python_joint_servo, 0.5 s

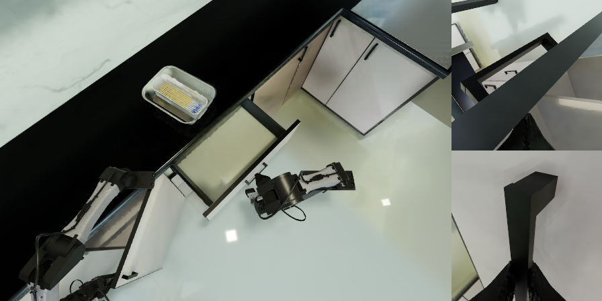R joints 111 151 34 38 58 -22, 60 -138 252, 77 40 -50, 36 37 86, 13. L joints 162 161 120 -85 -21 -45, -359 449 308, 41 -52 -75, -19 76 -63, 0. Camera -234 20 1358, 36 0 -93, 0 -100 0
right.servo_j([1.932, 2.642, 0.598, 0.670, 1.017, -0.387])
right.gripper.move(0.013)
left.servo_j([2.831, 2.817, 2.097, -1.483, -0.374, -0.782])
left.gripper.move(0.000)

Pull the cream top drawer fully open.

right.servo_j([1.996, 2.596, 0.585, 0.537, 0.996, -0.279])
right.gripper.move(0.000)
left.servo_j([3.050, 2.827, 2.078, -1.406, -0.625, -0.633])
